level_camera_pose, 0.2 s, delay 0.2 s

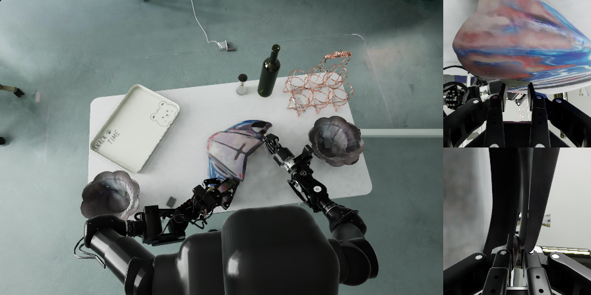R 165 1101 419, -53 20 82, -7 -98 19, 10. L 18 1071 198, 64 50 58, -67 0 74, 33. Camera 1166, -1 95 31, 100 1 0
R541775355447520582493402519010 L504768299564550558433500574033

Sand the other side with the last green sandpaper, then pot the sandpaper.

R542778354447522582491403521000 L500769303561549562427505568000
